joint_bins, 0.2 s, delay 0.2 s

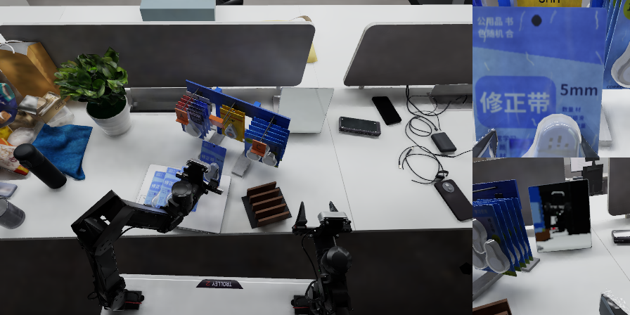R joints 5 2 2 3 0 6, 247 -287 189, 100 7 1, 7 -99 -12, 88. L joints -37 104 39 58 -15 0, 406 50 118, 91 -37 -19, -37 -93 0, 57. Camera -103 -48 987, 54 0 -84, 3 -100 1

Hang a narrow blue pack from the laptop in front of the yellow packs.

128 128 128 128 128 128 255 130 137 138 130 129 129 45
